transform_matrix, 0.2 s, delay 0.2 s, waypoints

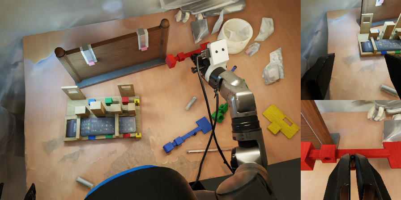R 365 -282 91, 91 9 -40, 2 -99 -16, 6. L 192 251 174, 85 -40 -34, -42 -91 1, 63. Camera 90 -14 687, 32 -14 -94, -40 -92 0
right matrix: 0.413 0.020 0.910 0.365 -0.141 -0.986 0.086 -0.282 0.900 -0.163 -0.405 0.091; gripper: 0.006
left matrix: 0.312 -0.417 0.853 0.192 -0.134 -0.909 -0.395 0.251 0.940 0.009 -0.340 0.174; gripper: 0.063

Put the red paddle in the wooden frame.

right matrix: 0.428 -0.025 0.903 0.358 -0.213 -0.974 0.074 -0.274 0.878 -0.224 -0.423 0.148; gripper: 0.000
left matrix: 0.315 -0.413 0.854 0.192 -0.135 -0.911 -0.391 0.251 0.939 0.008 -0.343 0.174
